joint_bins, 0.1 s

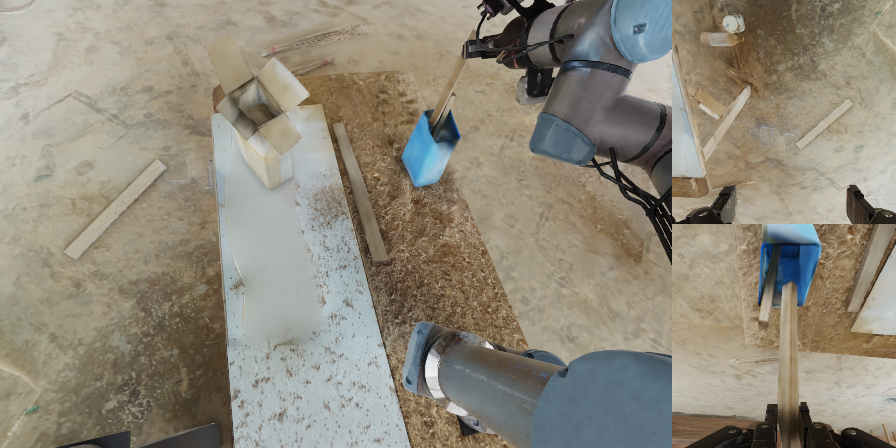R joints 61 -103 119 -149 -67 -22, 572 -419 366, 75 4 -66, -6 100 0, 19. L joints 72 -126 113 -104 -82 -16, 378 432 433, 47 -1 -88, 0 100 -1, 87. Camera 73 -13 773, 41 -17 -89, -21 -97 9

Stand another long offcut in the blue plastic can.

131 136 135 116 124 128 1 128 128 128 128 128 128 255
